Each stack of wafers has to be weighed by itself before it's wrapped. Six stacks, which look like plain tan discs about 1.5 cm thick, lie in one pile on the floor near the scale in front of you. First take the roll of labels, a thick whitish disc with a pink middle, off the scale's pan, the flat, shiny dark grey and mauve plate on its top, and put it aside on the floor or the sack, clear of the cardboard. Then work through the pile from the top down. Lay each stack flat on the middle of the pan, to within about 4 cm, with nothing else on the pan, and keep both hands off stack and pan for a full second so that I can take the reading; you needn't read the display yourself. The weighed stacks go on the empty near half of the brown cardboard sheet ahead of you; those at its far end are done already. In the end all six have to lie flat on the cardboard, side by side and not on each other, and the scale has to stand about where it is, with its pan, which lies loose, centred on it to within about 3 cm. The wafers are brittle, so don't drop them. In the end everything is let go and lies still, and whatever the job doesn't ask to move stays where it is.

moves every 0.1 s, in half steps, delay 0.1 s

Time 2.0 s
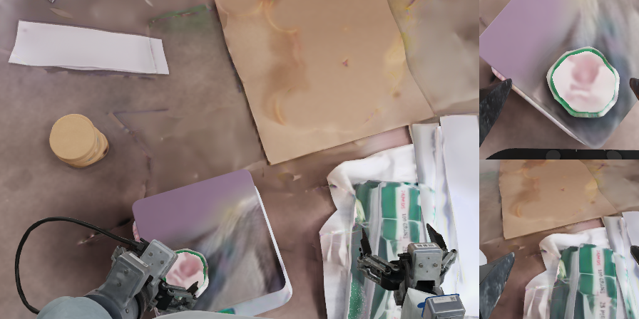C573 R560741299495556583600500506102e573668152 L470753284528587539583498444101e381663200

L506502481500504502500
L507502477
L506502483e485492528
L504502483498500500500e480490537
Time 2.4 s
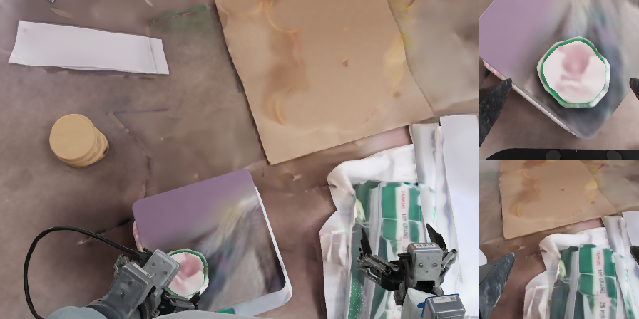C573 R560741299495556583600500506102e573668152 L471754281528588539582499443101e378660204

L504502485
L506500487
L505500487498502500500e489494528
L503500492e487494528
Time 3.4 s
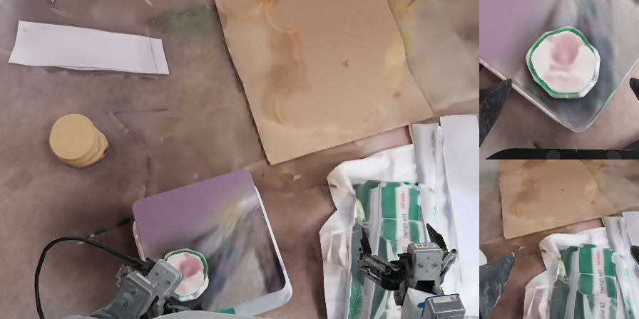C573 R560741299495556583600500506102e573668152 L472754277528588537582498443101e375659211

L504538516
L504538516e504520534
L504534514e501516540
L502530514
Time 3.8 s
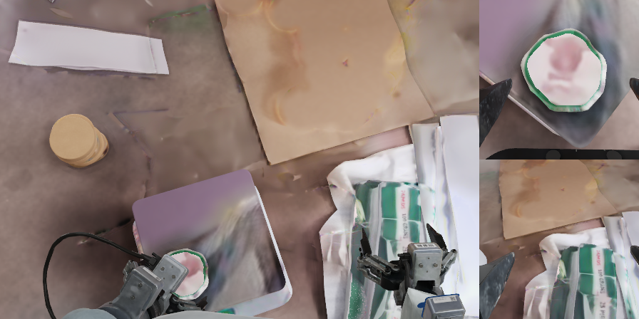C573 R560741299495556583600500506102e573668152 L473761281529588537582498443101e376663214

L503526510
L507522507
L505518505e501508526
L502514504e496504533
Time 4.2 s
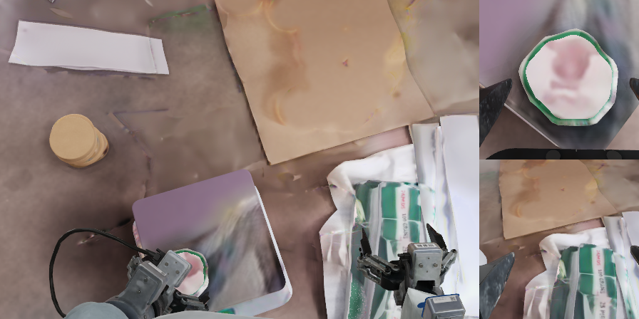C573 R560741299495556583600500506102e573668152 L474765282529588537582497443101e377665218

L498510504
L498508500
L498504500500500500467
L500500500500500500467e495496523
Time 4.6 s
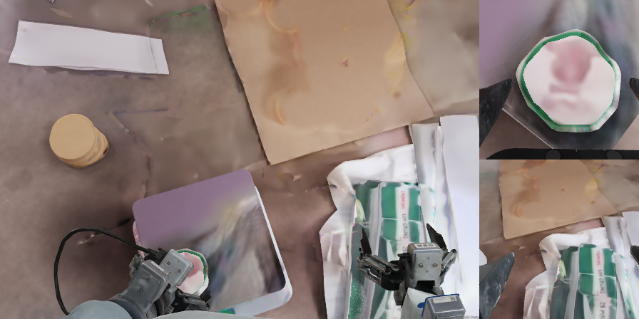C573 R560741299495556583600500506102e573668152 L474767283528588537582498443093e377666221

L500502500500500502476e493494527
L500502500500502502482
L500488500500500500482
L500474500500500500482
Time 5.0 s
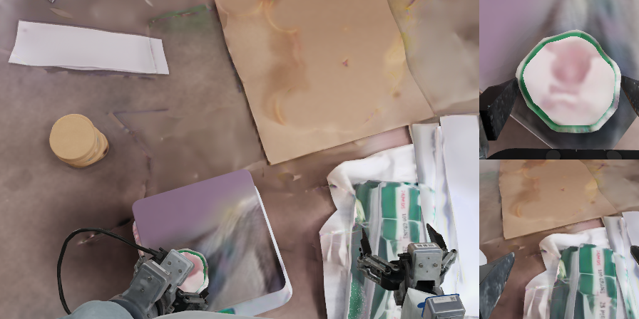C573 R560741299495556583600500506102e573668152 L474766283528588537582498443087e376665224

L500456500
L502448500e481472526
L502466500e485480526
L504486502
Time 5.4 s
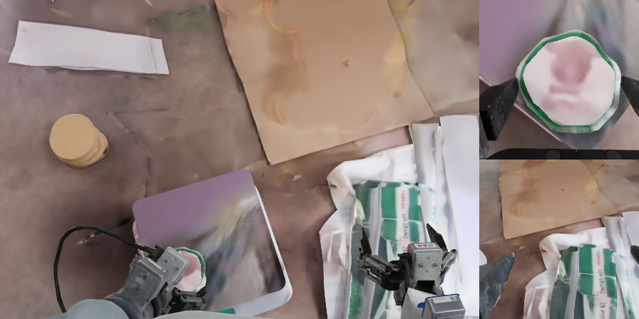C573 R560741299495556583600500506102e573668152 L474759283528589537582498443087e374662226

hold
hold
hold
L483500508
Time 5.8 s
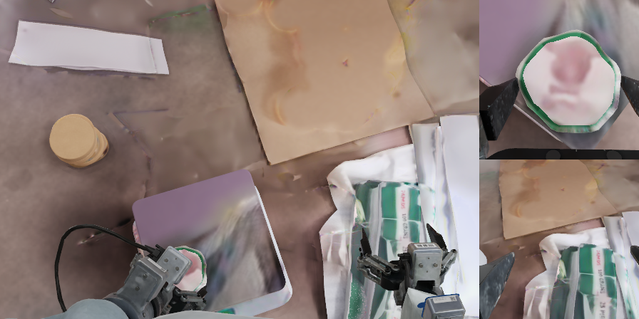C573 R560741299495556583600500506102e573668152 L474758283528589537582498443087e372659228

L466504516
L447506525
L437508528
L431508529e473438527
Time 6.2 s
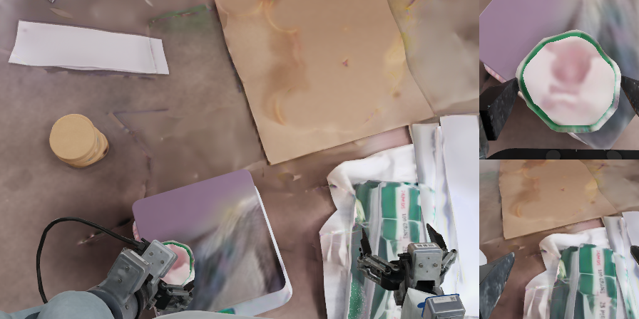C573 R560741299495556583600500506102e573668152 L466759287529588537582498442087e369652231

L433510526e477440525
L433508528
L433508528
L431508531
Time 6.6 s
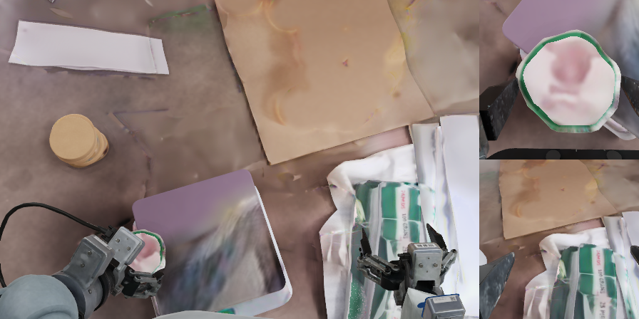C573 R560741299495556583600500506102e573668152 L455760291529588537582497442087e365642234

L431510529
L433518526
L432524524
L436534524
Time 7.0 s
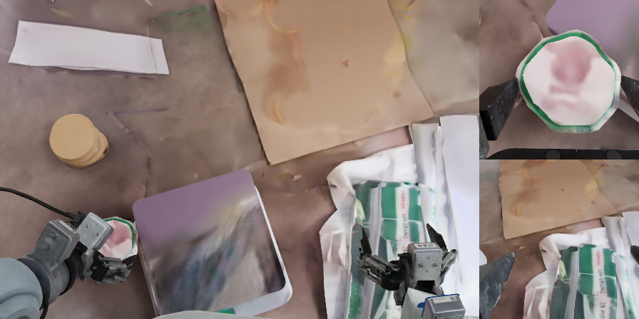C573 R560741299495556583600500506102e573668152 L443762296529588537582498442087e363634237

L438540524
L444546523
L452550522
L454554520
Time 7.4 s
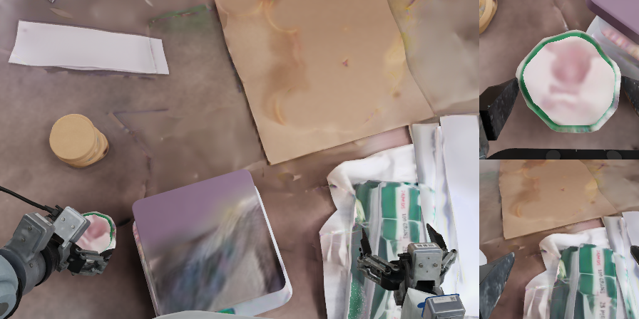C573 R560741299495556583600500506102e573668152 L431771301529588537582498442087e363636237

L454556520
L452556518
L452556518
L458552515
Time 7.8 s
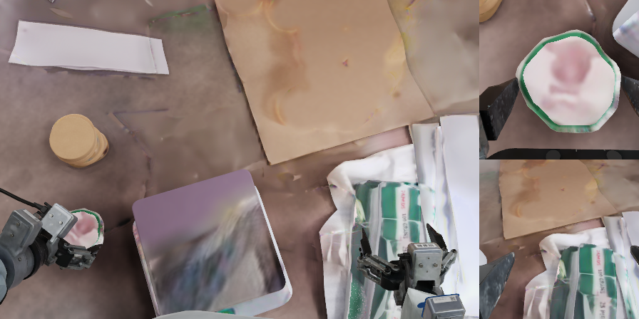C573 R560741299495556583600500506102e573668152 L423781304529588537581498442087e365642236

L465546514
L473538511
L483522506
L490520503
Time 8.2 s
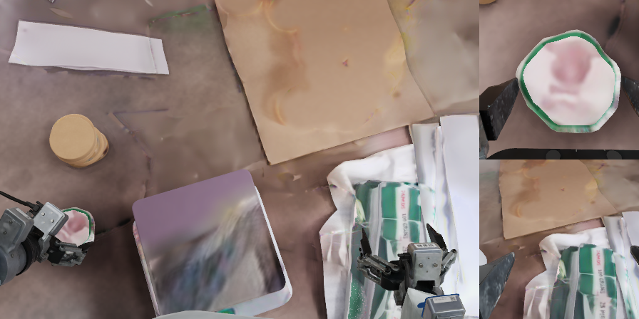C573 R560741299495556583600500506102e573668152 L418788306528589537582498443087e367648235

L494522503e509524489
L494524501
L490520501
L492518501
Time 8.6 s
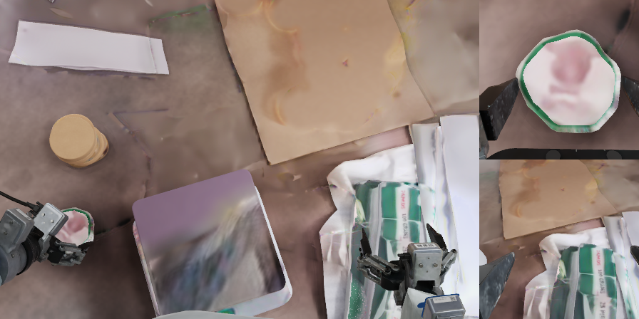C573 R560741299495556583600500506102e573668152 L417792306528589537582498442087e368651234

L494516503
L496516502
L496514500
L498508500500500500515
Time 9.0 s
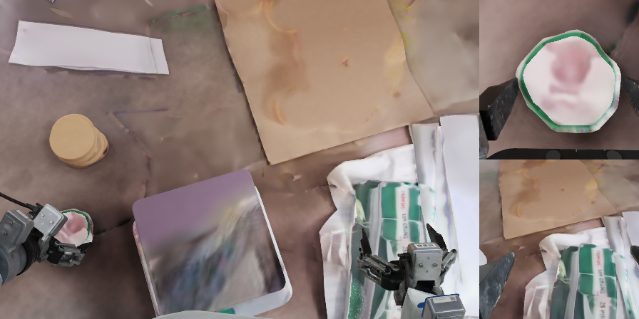C573 R560741299495556583600500506102e573668152 L417795307528588537582498443087e369653234

L498504500500500500515
L500504500500500500512
hold
hold
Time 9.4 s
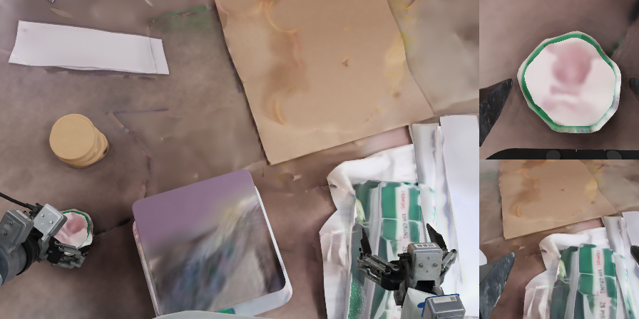C573 R560741299495556583600500506102e573668152 L416795307528588537582498443101e369653234

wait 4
L500480504
L501460508
L498436531
L500426548
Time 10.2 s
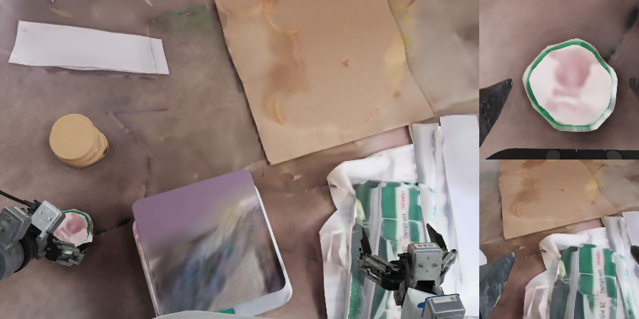C573 R560741299495556583600500506102e573668152 L416789309528589537582498443101e368650235

L501422574
L503426590
L501432595
L499434593
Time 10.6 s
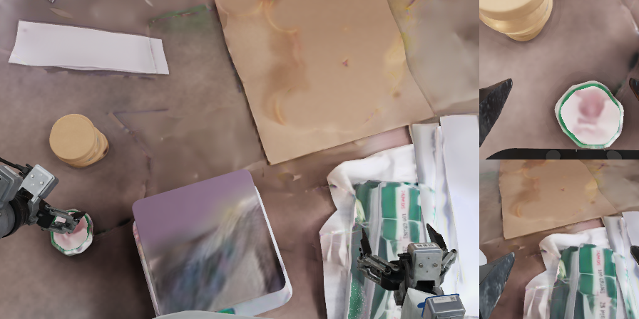C573 R560741299495556583600500506102e573668152 L416775324528589536582498442101e366645239

L498444581
L495452573
L494472551
L498484536
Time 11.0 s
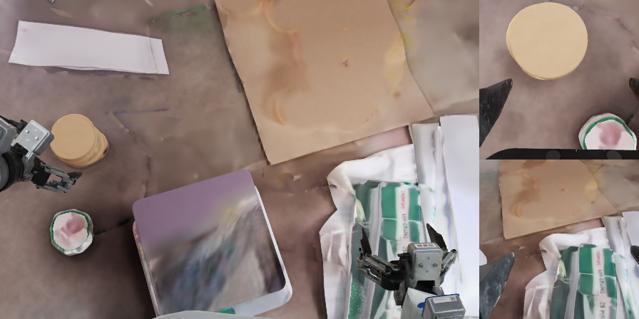C573 R560741299495556583600500506102e573668152 L416766338528588537582498442101e367645242

L499494522
L498494518
L498494516
L498494516
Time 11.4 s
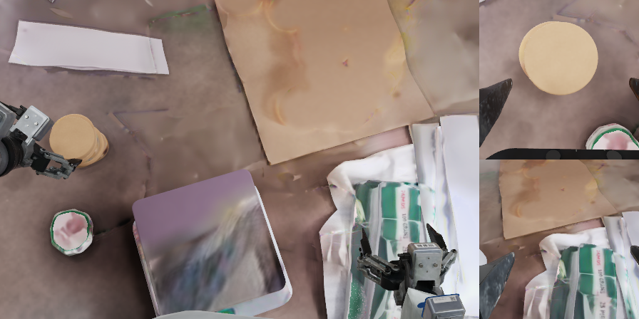C573 R560741299495556583600500506102e573668152 L416765341528588537582498442101e367647244

L498496516
L498496514
L499498508
hold
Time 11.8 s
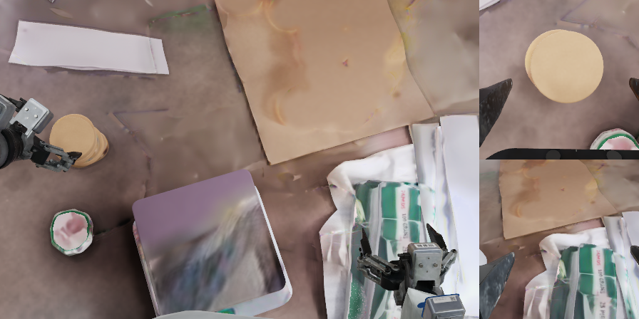C573 R560741299495556583600500506102e573668152 L416765344528588537582498442101e368648244

hold
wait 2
L500514502
L503528506
L507536507
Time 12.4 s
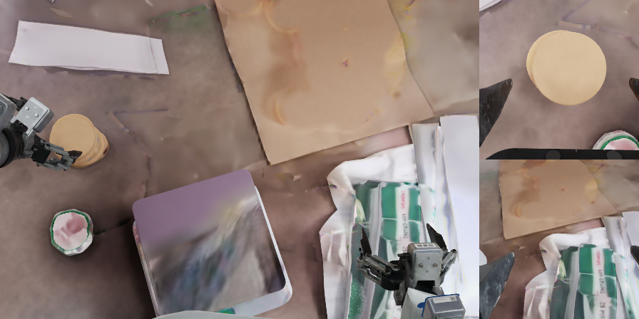C573 R560741299495556583600500506102e573668152 L416766344528588537582499442101e369650245

L505534509
L505528509
L503524510
L505520507
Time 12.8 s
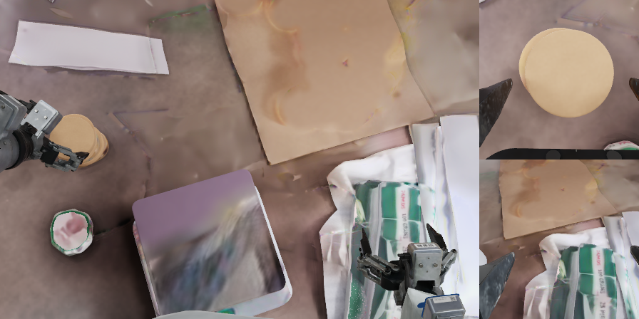C573 R560741299495556583600500506102e573668152 L417773346528588537582498442101e371655246

L505518507
L503514506
L503512506e504500514
L500508504e499496512
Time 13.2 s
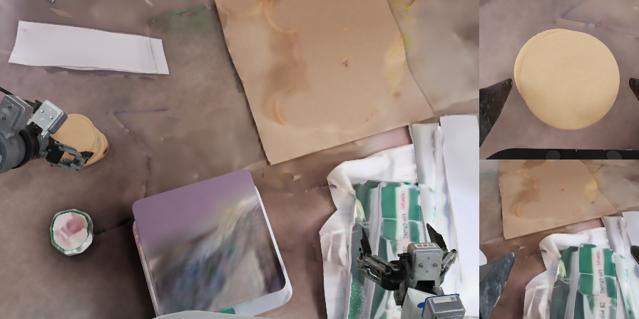C573 R560741299495556583600500506102e573668152 L418776347528588537582498443101e373658248

L498504500
L494500501500498500467
L496498500500498500467
L496498500500500500476
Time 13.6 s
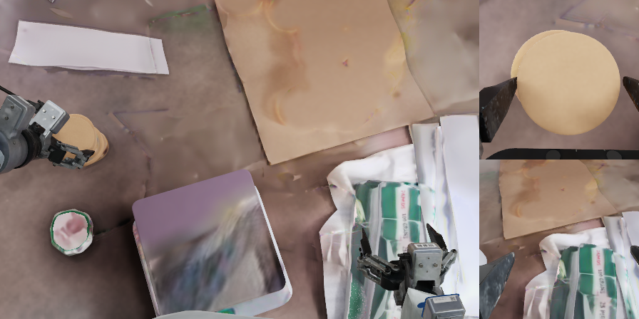C573 R560741299495556583600500506102e573668152 L419777348528588537582498443088e373658249

L496500498500500500485
L498486500500500500485
L498470500500500500485
L502456502
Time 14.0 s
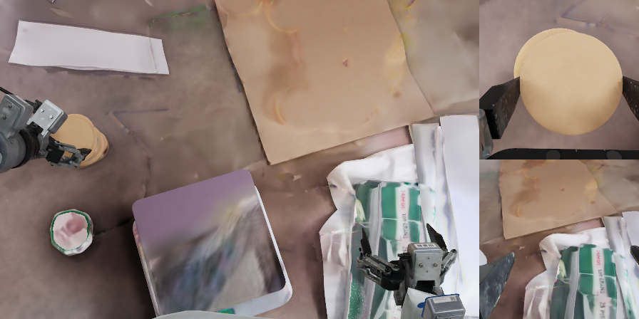C573 R560741299495556583600500506102e573668152 L418774347528589537582498443084e372656249

L504450502
L506468501e488472503
L504488502e495484505
L504498498
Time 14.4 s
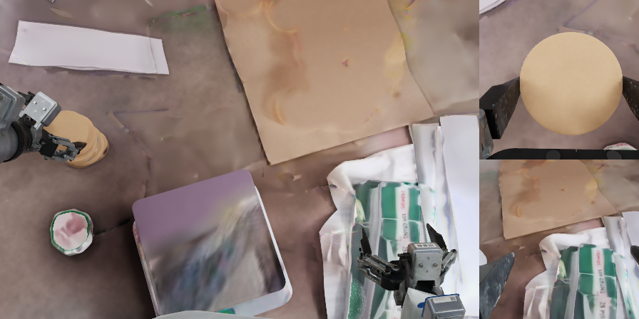C573 R560741299495556583600500506102e573668152 L418768348528589537582498443084e370651248

L504498500
L504498502
L504498502
L504498502
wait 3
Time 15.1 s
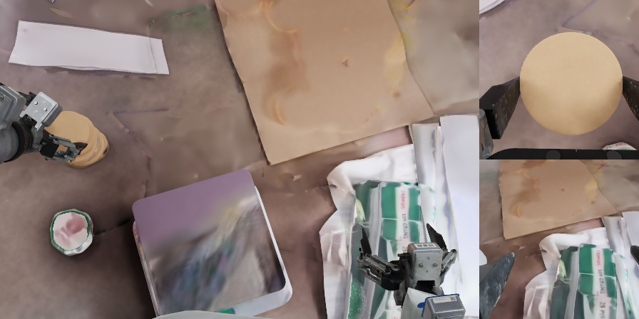C573 R560741299495556583600500506102e573668152 L418768348528588537582498443084e370651249

hold
L516498486
L533496474
L549498456
L555496453
L558496451
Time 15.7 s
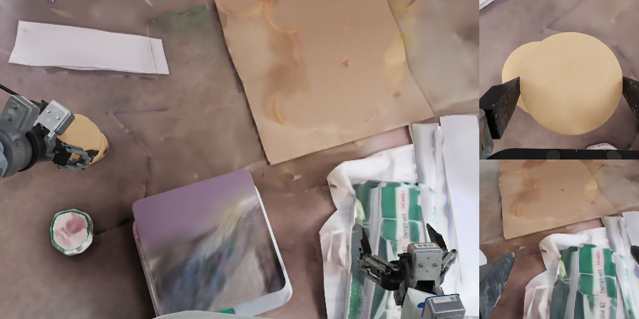C573 R560741299495556583600500506102e573668152 L425767343528588538582498443084e369651247

L558494451
L556494451
L558494451
L560496450e500498500
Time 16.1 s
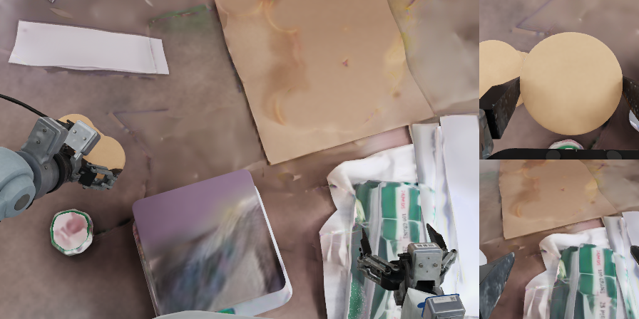C573 R560741299495556583600500506102e573668152 L437766333527588538582499443084e369651245

L564496450e500500504
L562494450
L561494452
L564496446
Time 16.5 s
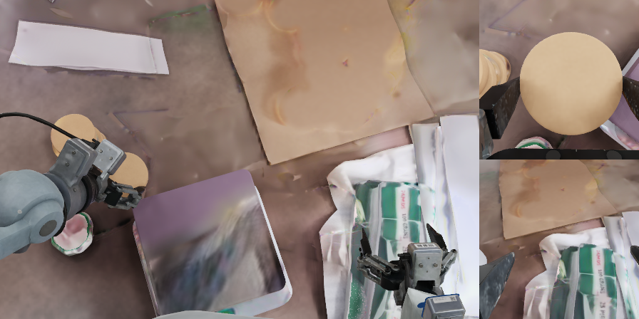C573 R560741299495556583600500506102e573668152 L449765324527588538582499443084e370652244

L562498446
L562496448
L562496448e511520505
L562496446e511520509
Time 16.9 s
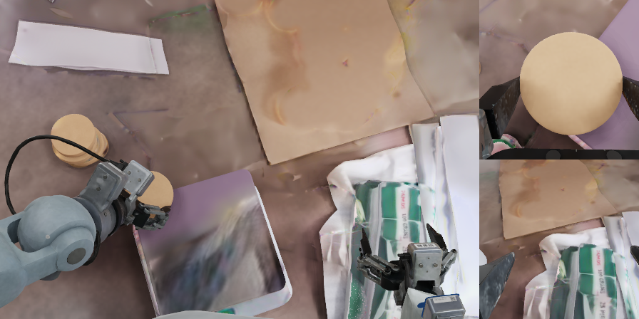C573 R560741299495556583600500506102e573668152 L459764316527588538582499443084e372657243

L562496450
L563494452
L560496448
L538498465
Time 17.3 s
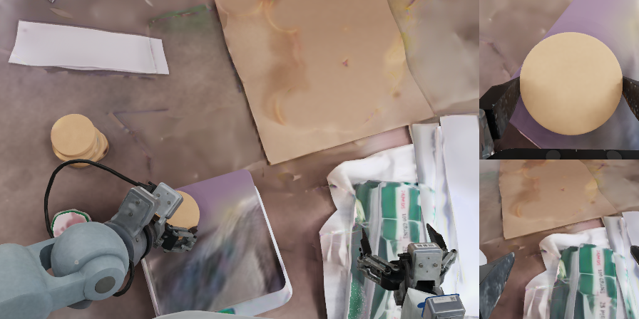C573 R560741299495556583600500506102e573668152 L471763307528588538582499443084e375662244

L533500470e510510515
L529502474e511512521
L541500469
L526500481
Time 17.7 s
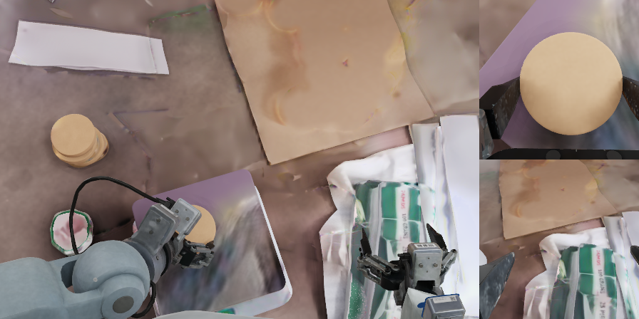C573 R560741299495556583600500506102e573668152 L479763300528588538582498443084e377665245

L516508486
L510516487e508506515
L510518485e508504519
L507516491
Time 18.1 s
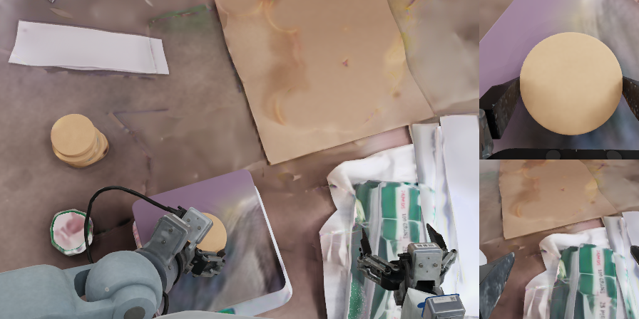C573 R560741299495556583600500506102e573668152 L482764298528588537582498443084e379668246

L509514493
L507514493
L507512493e506504513
L503510494e504500518
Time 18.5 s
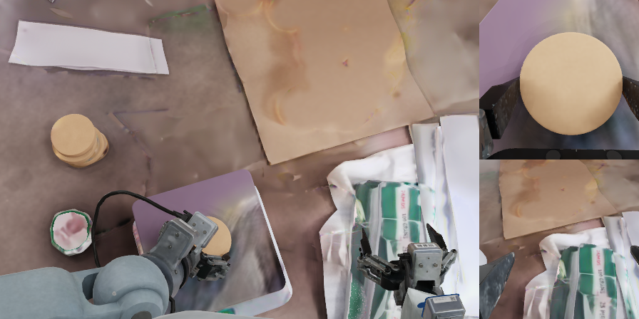C573 R560741299495556583600500506102e573668152 L484767296528588537582498443084e381669248

L502506498500500500519
L500506500500500500519
L500506498500500502515
L500504498500500502505
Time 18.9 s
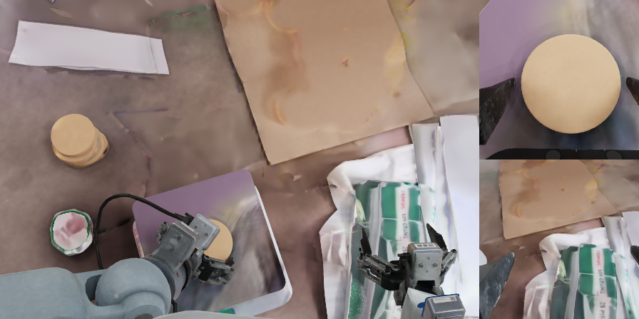C573 R560741299495556583600500506102e573668152 L484767296528588538582498443101e381669249

L498504498
L498504498
L498504498
L498502498
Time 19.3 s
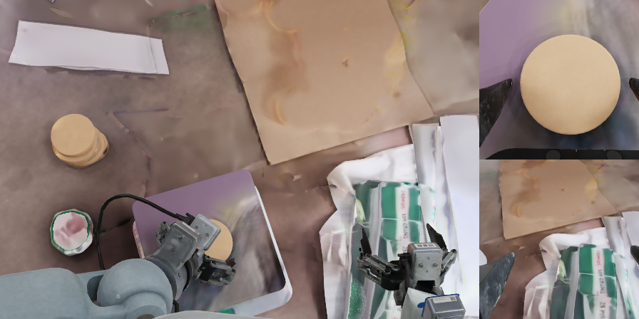C573 R560741299495556583600500506102e573668153 L484768296528588538582498443101e381669249

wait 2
R480504498500496500500 L492482503
R457510495498494498500 L485466508
R439516493496484498500 L467462526
R429516493494478499500e532508518 L454468538
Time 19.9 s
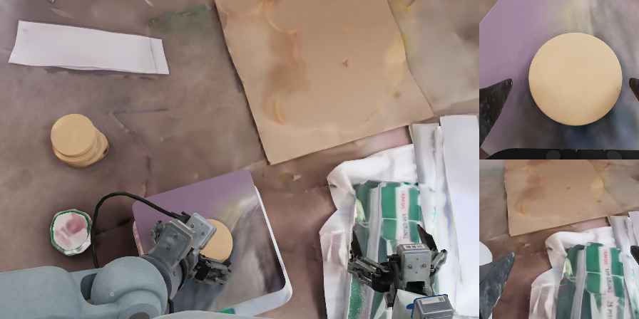C573 R554742299492556582599499510102e574668153 L482764297528589537582498443101e379666250

R429518493493472495500 L443482543
R427516495493468495500 L443490543e471444512
R429516495492464497500 L439496546e473446511
R429516495491464495500 L435498546
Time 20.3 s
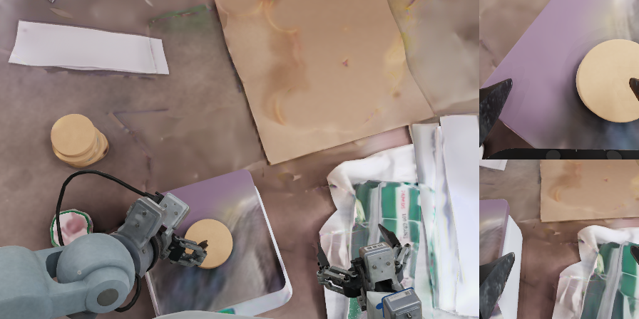C573 R538746297475562574594498534102e583671159 L470761305529588537582498443101e373655251

R433516496493464493500 L437502542
R431514494491462495500 L437502546
R435514494491462495500 L437504548
R435514498493462495500 L435504548
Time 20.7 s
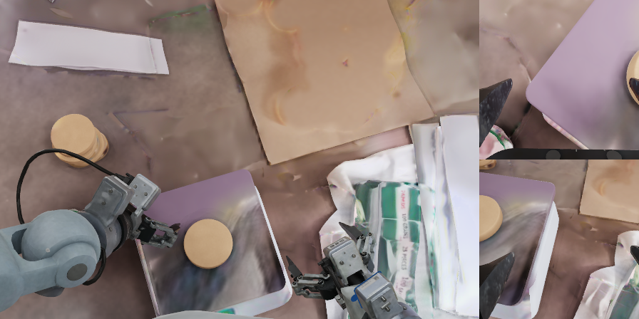C573 R526749295461567563583497555102e591675168 L460762312529589536582497442101e369648251

R433516496493462495500 L435506546
R431516496491462495500 L435508546
R429516497491464495500 L435508546
R431514498493466495500 L433506546
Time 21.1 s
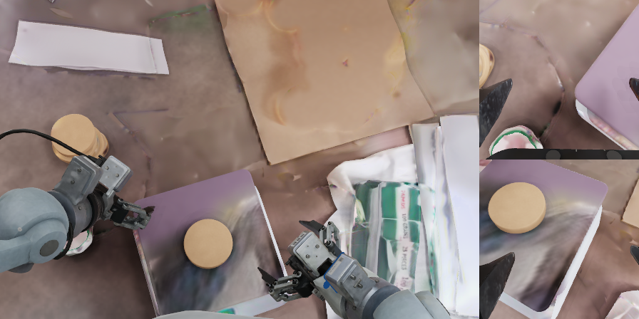C573 R510753293447573544563499578102e597683185 L447764320529589536582497442101e367643251

R431516496495470495500 L433506548
R431516496495474495500 L433506548
R427516493496480498500 L433506548
R429516495498486498500 L433506546
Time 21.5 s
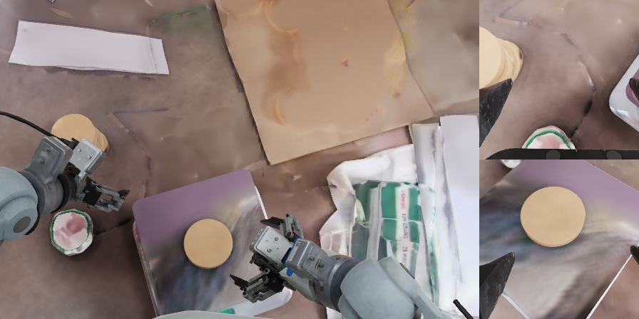C573 R498756292443576532549500587102e597688198 L437766327529589536582497442101e367640251

R457512495498494498500 L433506546
R484502498e479510496 L437506544
Re484504486 L456502532
L465500526
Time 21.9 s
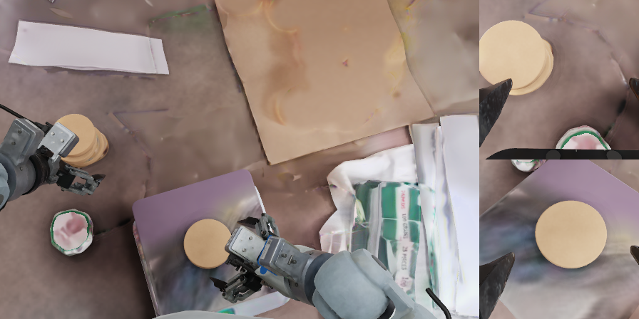C573 R491758292443577529545500589102e592692202 L424768335528589537582498443101e366640251

L471500524
L467500528
L477500523
L486498516
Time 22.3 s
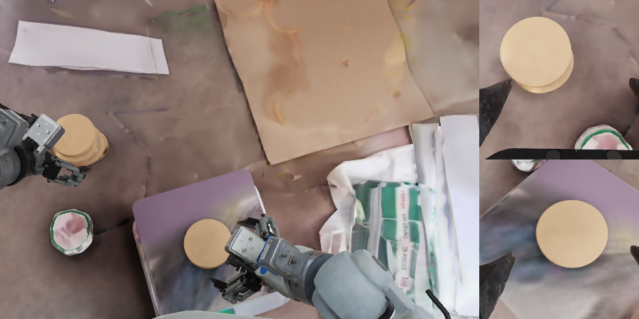C573 R491758292443577529545501589102e591693200 L419768339528589537582498443101e367640252

Re484504486 L490498513
Re480504482 L490498513
L488498516
L488498516
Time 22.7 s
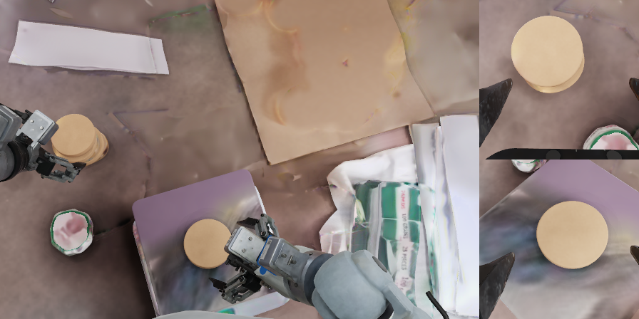C573 R490757292442576529545501589102e590693199 L417769340528589537582498443101e367640252

L490498515
L492498513
Re482504484 L497498508
Re482504486 L501496506
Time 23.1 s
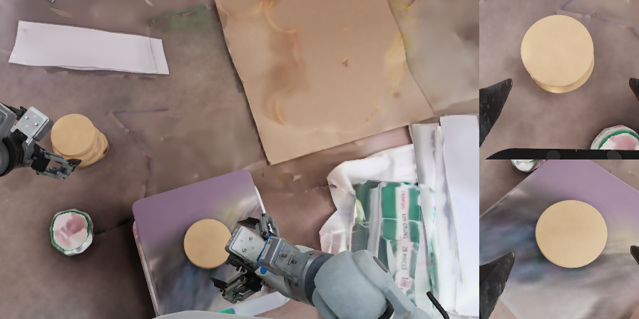C573 R491757292443577529545500589102e589693199 L414769342527589537582498443101e367640253

L503496506
L503496506
L503496506
L502498504
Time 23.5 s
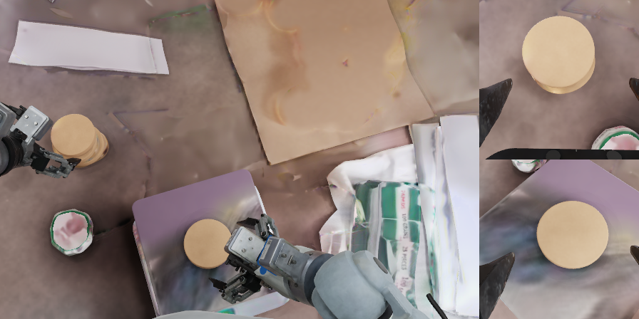C573 R490757292442576529545501589102e588693197 L414769342528589537582498443101e367640253

hold
hold
hold
hold
